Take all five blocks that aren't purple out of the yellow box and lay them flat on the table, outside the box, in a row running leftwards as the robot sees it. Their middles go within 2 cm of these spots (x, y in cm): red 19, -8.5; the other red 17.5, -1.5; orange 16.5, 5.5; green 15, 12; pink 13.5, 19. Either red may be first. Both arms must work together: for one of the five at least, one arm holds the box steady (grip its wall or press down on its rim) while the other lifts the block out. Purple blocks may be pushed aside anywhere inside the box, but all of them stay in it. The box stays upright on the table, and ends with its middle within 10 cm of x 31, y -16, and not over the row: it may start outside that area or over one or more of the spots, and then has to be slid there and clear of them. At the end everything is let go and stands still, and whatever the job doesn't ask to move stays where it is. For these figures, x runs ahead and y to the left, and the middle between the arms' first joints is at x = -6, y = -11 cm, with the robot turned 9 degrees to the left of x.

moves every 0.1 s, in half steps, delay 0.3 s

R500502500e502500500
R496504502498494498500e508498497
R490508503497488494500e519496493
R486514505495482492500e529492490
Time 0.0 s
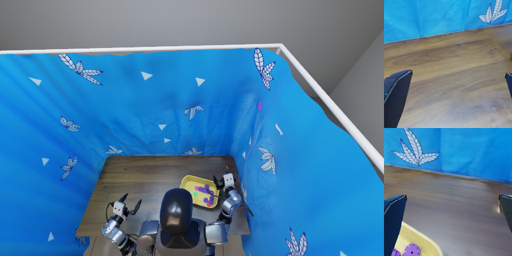C550 R539725352472532590596507528082e536735283 L420722318535523591593500464082e435733255

R482520503495478492500e535490485
R480522500493474491500e542486483
R478524498491472493500e545482484
R478528496490472497500e548478482
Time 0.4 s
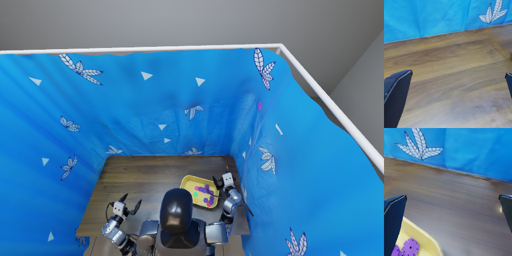C550 R538727353467536587594503534082e539734282 L420722318535523591593500464082e435733255

R481530490488474501500e548474480
R485528487488476505500e548470480
R489524487487480507500e546466482
R495520486487486511500e542466481
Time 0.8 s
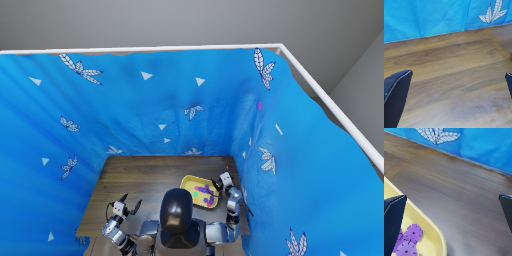C550 R535732352456544579588501548082e547731278 L420722318535523591593500464082e435733255

R501514486487492513500e537464485
R505510488489496513500e533466487
R509506491491500513500e529468488
R510502495493502511500e523472490
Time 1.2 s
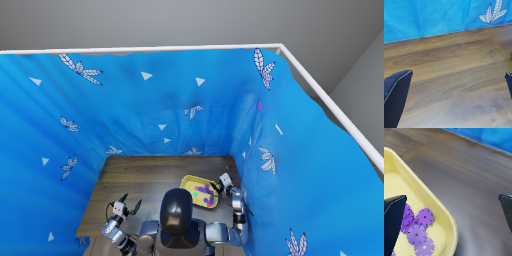C550 R533738349446549568581509558082e555725275 L420722318535523591593500464082e435733255

R512498497495504510500e519478493
R510494501498504506500e510486497
R510492503e506492498
R508490505
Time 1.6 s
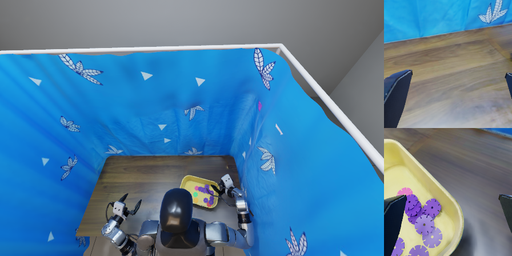C550 R534741346443551564580518558082e560720272 L420722318535523591593500464082e435733255

R510490505
R510490505
R510490505
R510490505
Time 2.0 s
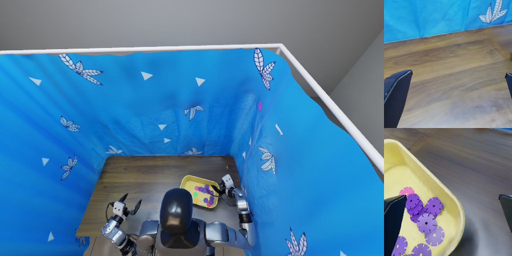C550 R534741346442551564580520557082e561718272 L420722318535523591593500464082e435733255

R508490505
R508490505
R508488505
R508488505
R508488505
R510488505
R510488505
R508490505
R506492502
R506492504
R506492504
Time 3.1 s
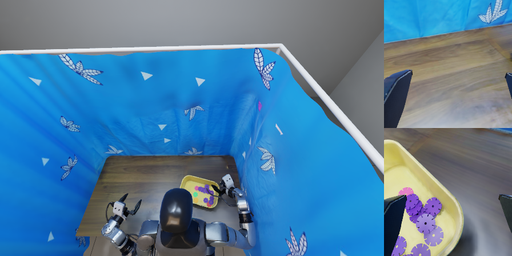C550 R535741346442551564580520556082e561718272 L420722318535523591593500464082e435733255

R506492502
R506492502
R506492502
R506492504
R506492504
R504494502
R504494502
R504494502
R504494502
R504502502496500496484 L512504503496510502500
R502510502491498493484 L524506504492522503500
R500520502487496491475 L532510505490530505500
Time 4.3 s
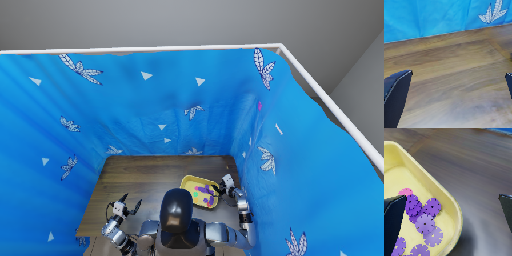C550 R535740346442550564580520556082e561718272 L420722318535523591593500464082e434733255

R500528500485498491483 L532510505489530507500e467470481
R500532500485498489477 L532512507489530507500e466466479
R500534502485498489485 L536508507490530505500
R502536502489500491485 L535506509494530503494
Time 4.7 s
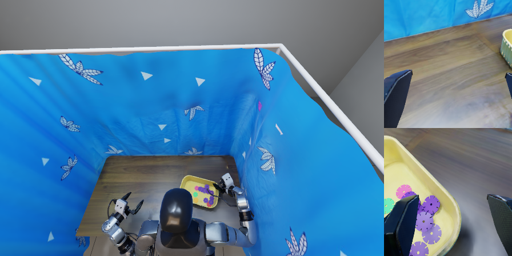C550 R535741347443555561580520557056e562717275 L423723318545528585588500453082e431731255

R504536502493500493492 L534508507492530505494
R502534504496502496494 L532508505491530507495e464468501
R499530508 L530508504491530509500e462462501
R497530510 L532508505491530507500
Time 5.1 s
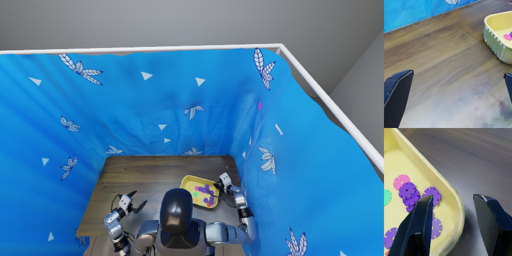C550 R534747347444562555580521557033e562717277 L429725320558536573578500438078e426726253

R499528510 L531506509495530508500
R499522508 L532506507493528507500
R500518506 L530508506493528509500e468466519
R500510506500500496489 L530510506493528511495e466462519
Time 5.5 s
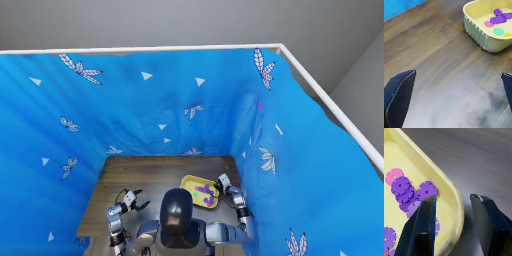C550 R533752347445563555580521556029e561718278 L434726320569544558565500424075e419721254

R502504506500500496489 L532508507495530510495
R502502504500500498488 L531504509497530508500
R504502502500500498494 L530506506497530508500
R504502502502500498494 L528508506495528510500e477468534
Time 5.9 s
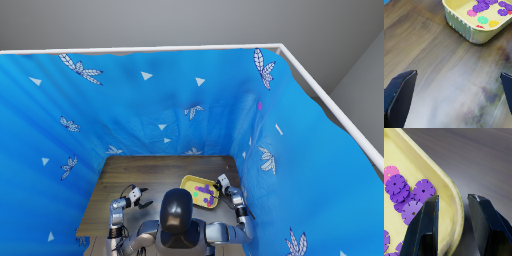C550 R533755348445563555580521556022e560719278 L440728321575551543550499413072e414716259

R504502502 L526510504497528512500e477462534
R504502502500500498495 L528506506497528510495
R504502502500500498495 L529504508499528508495
R504502500500500498489 L529504510499528510500
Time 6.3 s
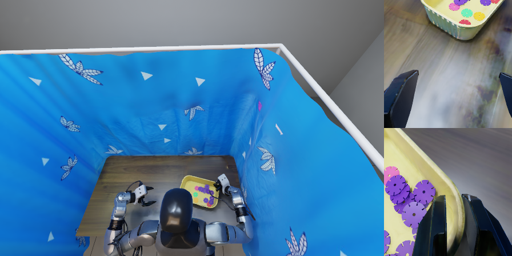C550 R533755348445563555580521556013e560719278 L445730322578557526533499406071e410712265

R504502502500502498490 L529508508499528512500
R504498502500502498490 L528508506499528512500
R504492500 L528508506499528512500e496462548
R497492508500508498490 L528510506499528512500e498464548
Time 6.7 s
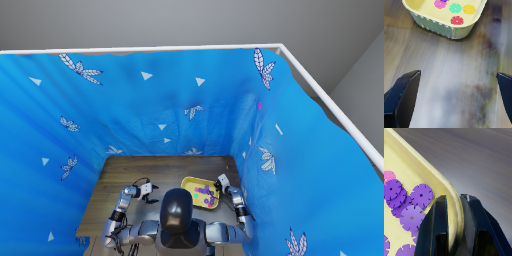C550 R533754348445563555580521557011e560719278 L451731323577563512515500401067e408706273

R493494515500514498490 L528510504499528510500
R488496519500518498490 L530512504499528510494
R486496519502518498490 L524514504499528512494
R484496519502518498490 L522516506499528516495
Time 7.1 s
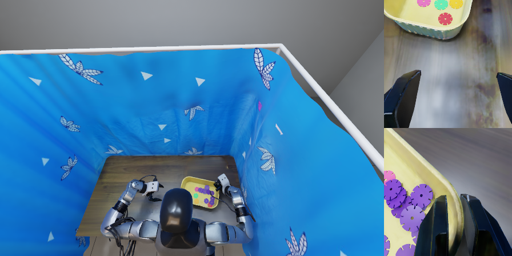C550 R533754348447564556581520554011e560720279 L456732324572569498496501400067e407701282

R486496521502518498490 L520516506501526516500
R491502515502512498490 L519516508503526516500
R497510508500506498490 L519514508503528516500e520496548
R500508504 L521510512505528514500e522490548
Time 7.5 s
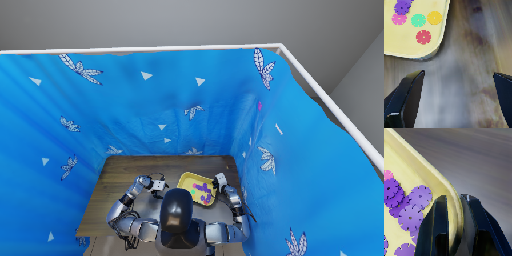C550 R530754351453564561587520545011e557723280 L462733325567572485478501403060e410703291

R500506504 L521510510505528514500
R498506502 L521512508505528512495
R498506502 L523508512509528513495
R500506502 L521506516511528513500
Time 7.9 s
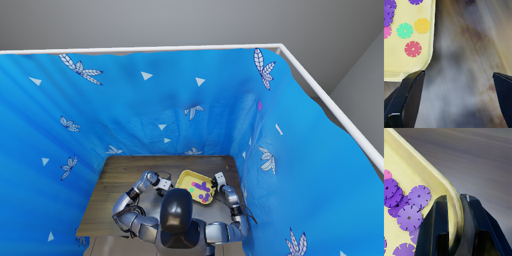C550 R529755352456564563588520542011e555724281 L466736326558578475460500408060e414704300

R500506502 L523504518513528513500e529482540
R500506502 L523504518513528513500e529474538
R500506502 L525504514511528511500
R500506502 L527506512509528509500
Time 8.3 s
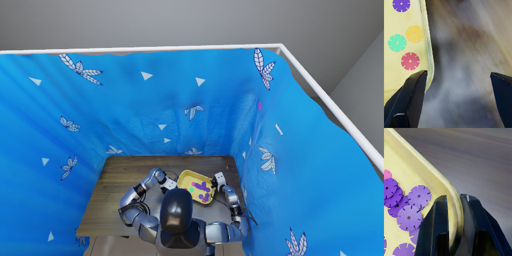C550 R529755352455564563588520542011e555724281 L471738326547582467444499417055e419705307

R500506502 L525504518513528509500
R500506502 L524502520515528509494
R500506500 L524500520515528507494e536474529
R500506500 L526500520515528507495e536470529
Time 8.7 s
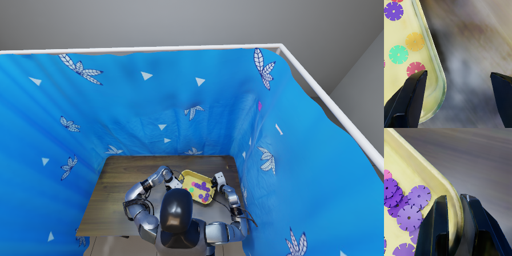C550 R529755353455564563588520542011e555724281 L476740327535586464430498429055e425703313

R500506500 L527502518516530505500
R500506502 L531502515514530505500
R500506500 L528498520516528505500
R500506500 L518494520514518503500
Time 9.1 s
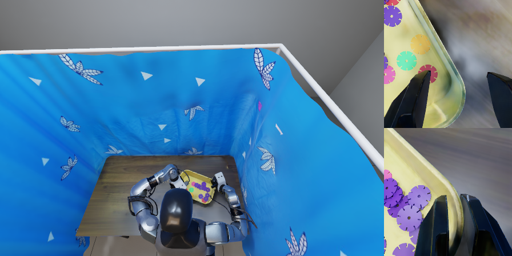C550 R529755353455564563588520542011e555724281 L480742329523590464418499442049e431701318

R500506500 L514492519512516501500e523468512
R500506500 L519492518514518501500e525462514
R500506500 L523492514510518501500
R500506500 L521498510508516501495
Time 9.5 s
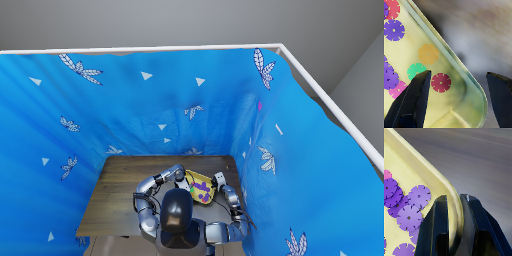C550 R529755353455564563588520542011e555724281 L484743330515593466410499456048e438700321

R500506500 L521492514510516499495
R500506500 L521490518512516499500e525472508
R500504500 L518490520512514499500e523466508
R500504500 L517492515510512499500
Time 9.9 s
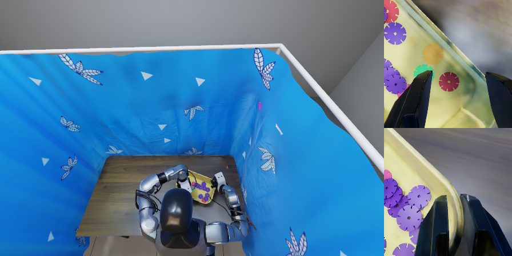C550 R529755353455564563588520542011e555724281 L487744331510594467406498466045e442697323

R500504500 L517494509508510499500
R500506500 L517490511508510497500
R500504500 L517488515510510497500
R502504500 L517486515510510497500e522470504
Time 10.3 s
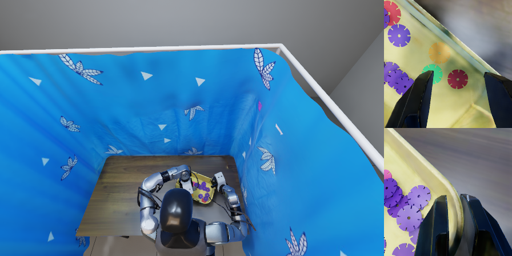C550 R529755353455564563588520542011e555724281 L489745332506595471403498474044e446694324

R502504500 L517486515510510499500e522466502
R502504500 L515488511508508499500
R502504500 L515494509506508498500
R502504500 L517490513508510497500
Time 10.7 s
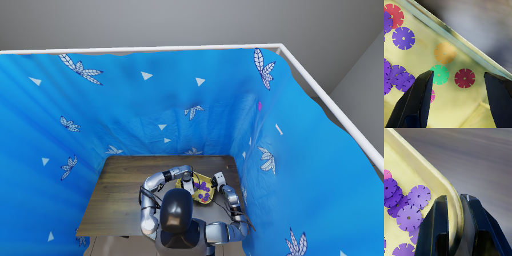C550 R529755353455564563588520542011e555724281 L491745333504596473402499481044e448693324

R502506500 L519488516510510497500
R502504500 L517486517512510497500e520476500
R502504500 L517486517512510497500e522474500
R502504500 L511488513508506499500
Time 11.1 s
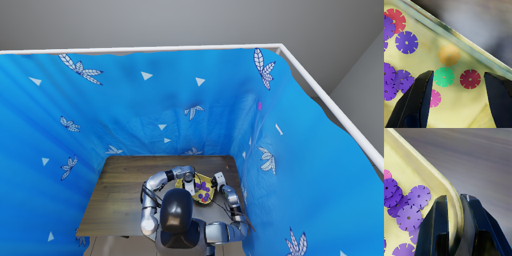C550 R529755353455564563588520542011e555724281 L492746332502596473401499486044e452692325

R502504500 L509490509
R502504500 L509486511
R500504500 L509484511504500496500
R502506498 L509484509504500496500
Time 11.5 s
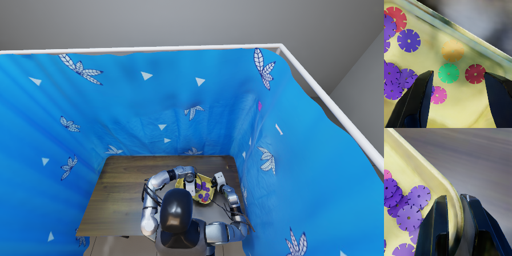C550 R529755353455564563588520542011e555724281 L493747333500597477400498491044e454690325

R502504500 L509484509504500496500
R502504500 L509484509504500496500
R502506498 L509484509504500496500
R502506498 L509484509504500496500
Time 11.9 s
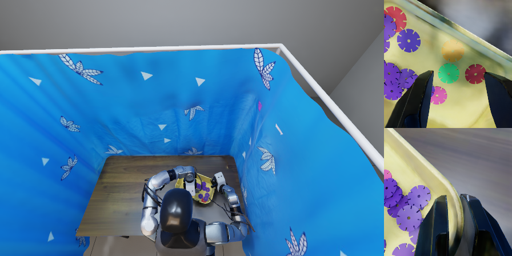C550 R529755353455564563588520542011e555724281 L493747333500597477400498491044e454690325

R502504500 L509484509504500496500
R502504500 L509484511504500496500
R502506498 L507488509
R502504500 L506492504
R502504500 L506494502
R502506498 L506494502
R502504498 L504494502
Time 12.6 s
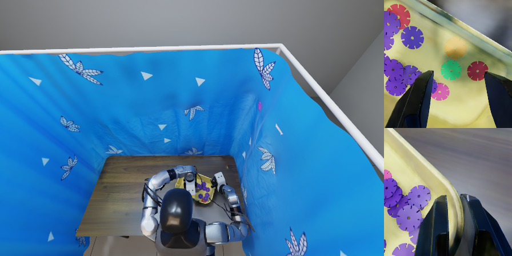C550 R529755353455564563588520542011e555724281 L494746334502597478400500491044e454689325

R502504500 L504494504
R502506500 L504494502
R502506498 L504494502
R502504498 L504494502
R502504500 L504494504
R502504498 L504494504
R502506498 L504494502
R502504500 L504494502
R502504500 L504496502
R502506498 L502496502
R502504498 L502496502
R502504500 L502508498502504498495
R502504500 L502520496502510498495
R502506498 L500530494502514500500
R502504498 L498534494502516502500
R502504500 L498532498502516500500
R502504500 L498526500504514500500
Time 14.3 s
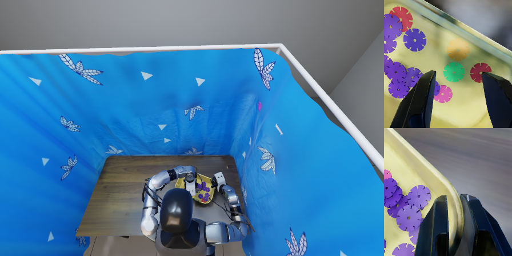C550 R529755353455564563588520542011e555724281 L495747333502597477400501494040e455690325

R502506498 L498526500504510500500
R502504498 L498530500502508500500
R502504500 L498534500502506500500
R502504498 L498530502502506500500
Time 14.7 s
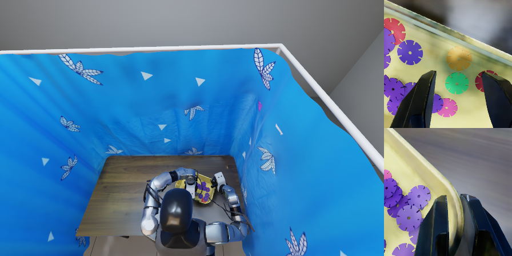C550 R529755353455564563588520542011e555724281 L495752332500597477400501503040e456693325

R502506498 L496530504
R502504500 L498532504
R502504500 L498534506
R502504498 L498530506
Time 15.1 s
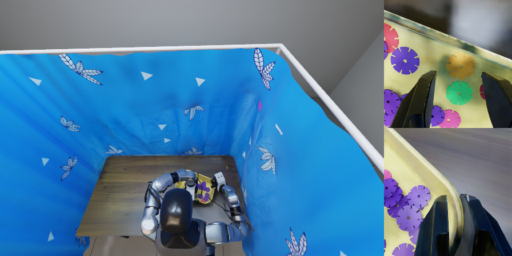C550 R529755353455564563588520542011e555724281 L495758331500597477400502506040e458697324

R502504498 L496522506
R502504498 L496518506
R502504500 L494516502
R502504500 L492514499502500504500
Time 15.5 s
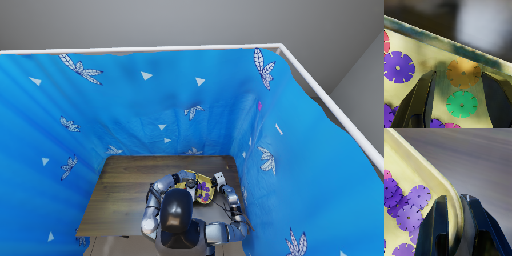C550 R529755353455564563588520542011e555724281 L495763331500597477400502507040e459700324

R502506498 L492512497
R502506498 L490514499
R502504498 L490512497502502504492
R502506498 L490512497500502504492
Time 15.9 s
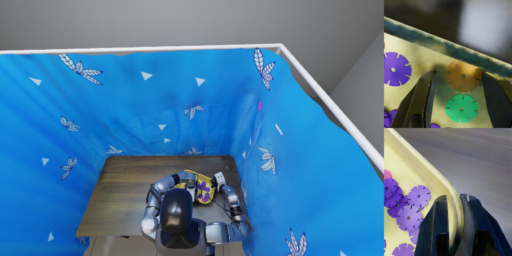C550 R529755353455564563588520542011e555724281 L495765332501597478400502506040e460701323

R502504498 L490512497500500504490
R502506498 L492512497500500504493
R502506498 L490512495500500504491
R502506498 L490512495500500504492
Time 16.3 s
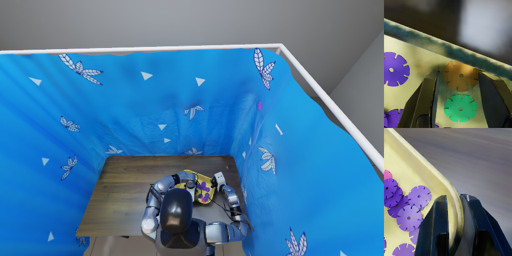C550 R529755353455563563588520542011e555724281 L495765332500598478400502507032e459701323

R502504498 L492512495500500504490
R502506498 L490512497
R502506498 L490512497
R502504498 L490512495
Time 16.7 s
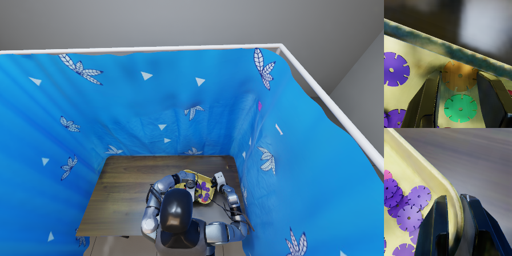C550 R529755353455563563588520542011e555724281 L495765332500598478400502507030e459701323

R502504498 L490512497
R502504498 L496498504
R502506498 L501482510502500502490
R502506498 L503450512
R502506498 L505418514
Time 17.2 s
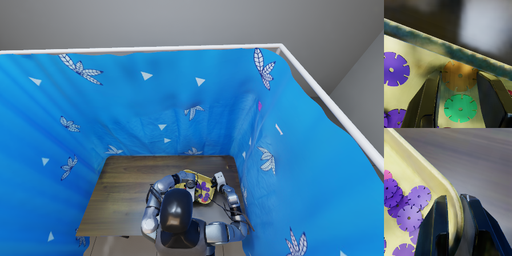C550 R529755353455563563588520542011e555724281 L495765332500598478400502507030e459700323

R502506498 L504402504
R502504498 L504396496
R502506498 L505432492
R502506498 L505470492
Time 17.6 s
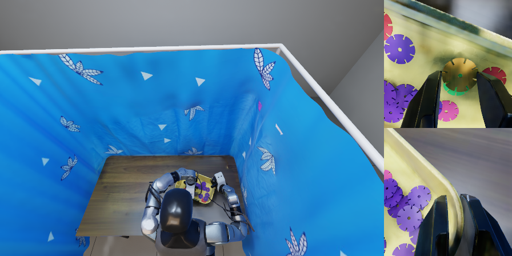C550 R529755353455563563588520542011e555724281 L494755335499598480400500506030e458696324

R502504498 L502496494
R502506498
R502506498
R502506498
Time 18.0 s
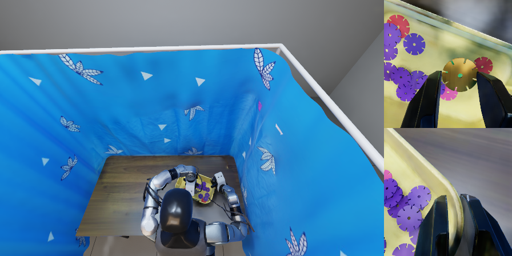C550 R529755353455563563588520542011e555724281 L495745334499598479400501507030e456689324

R502504498
R502506498
R502498498 L490498501500488500490
R502490498 L478498502500474500490
R494490505 L472500500500466500490
R487492515 L472502496498464500490
R480494520 L472502496500464500490
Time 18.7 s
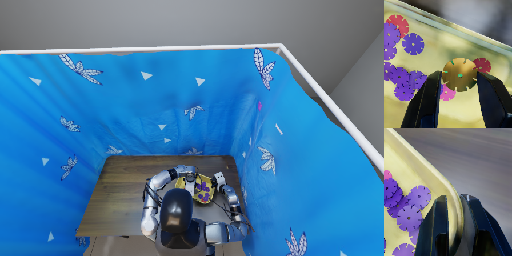C550 R529754353456564563588520542011e555724282 L493745334500598479400501502030e455689324

R476498520 L470502498500464500490
R476498522 L470502498500464500490
R478498522 L472504498498464500490
R478498522 L472504498500464500490
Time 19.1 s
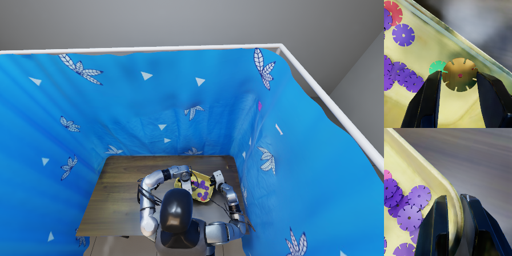C550 R527753355457564563589519542011e554725284 L488744334505598480402501479030e447686324

R480498522 L472502498500464500490
R478498522 L470502500500464502490
R478498522 L470502498500464502490
R487506515 L470504500500464500490
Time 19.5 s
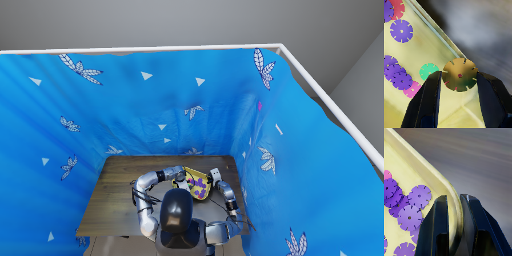C550 R523753359456564563589520542011e551725289 L482745334510598481410501457030e440684322

R495512508 L470504500500464500490
R500510506 L470504500500464500490
R500506504 L470502500500464500490
R502504502 L470502500500464500490
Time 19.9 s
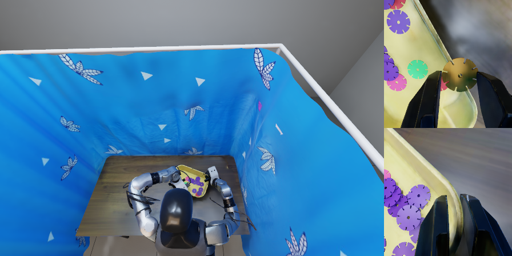C550 R519754361456564562589520542011e549726292 L477744334514598484422501438030e434683319

L470502500500464502490
L470504500500464502490
L468506499500464502490
L470510500500464500490
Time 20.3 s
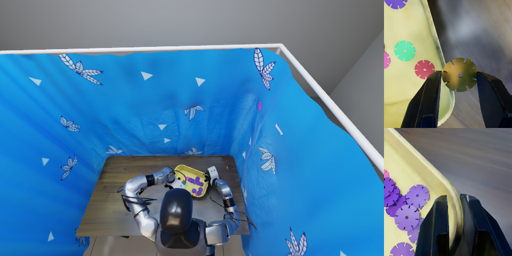C550 R519754362455564563588520542011e549726292 L471744335517598487438501422030e429682316

L470514500500464500490
L474520498498462500490
L474524498498462502490e483522491
L480528498498462502490e486526495
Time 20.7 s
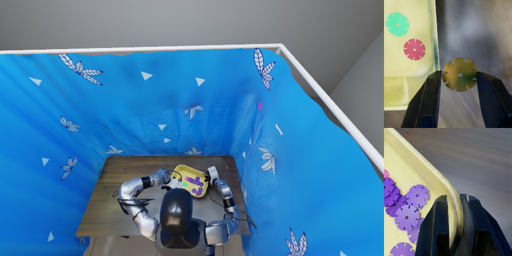C550 R519754362455564563588520542011e549726292 L466745335520598492457501410030e425682313

L486528505502464500490
L491528507504464500490
L492530503502464500490
L492532501500464500490
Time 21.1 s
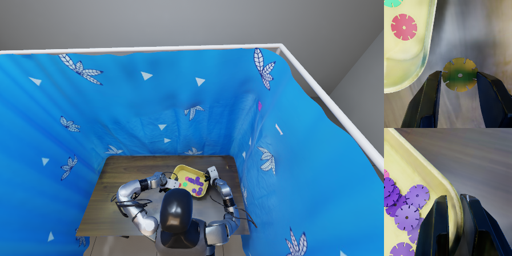C550 R519754362455564563588520542011e549726292 L462749334521598495480499402030e422685311

L494532502500464500490
L494532502500462500490
L494532503502462502490
L494532503502470502490
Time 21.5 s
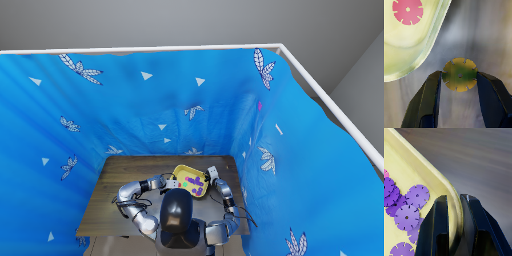C550 R519754362455564563588520542011e549726292 L461755334521598500502499400030e421688311

L494532503502480500490
L494530503502490500490
L496528504
L500522504
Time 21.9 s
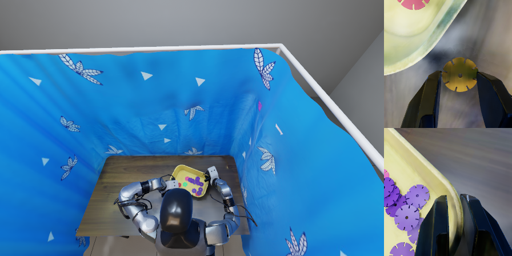C550 R519754362455564563588520542011e549726292 L460760334520598504522499402030e422692312

L498520502
L496514502502500502514
L496508502502500502510
L498506502502502502505
